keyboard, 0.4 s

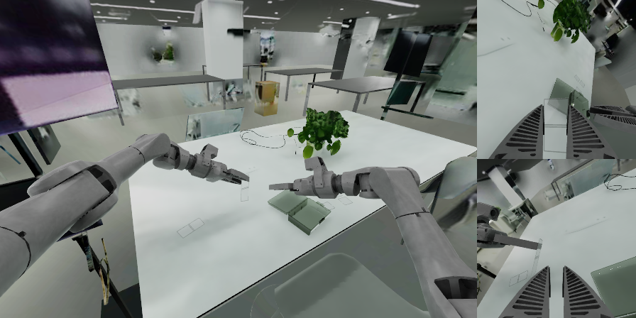R 144 487 613, -67 50 55, 74 45 50, 24. L 17 491 667, 77 56 32, 64 -63 -45, 44. Base. Camera 671, 0 50 87, 100 0 0

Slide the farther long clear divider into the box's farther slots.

L> a11 r9 w15 k2 q5 l4 x1
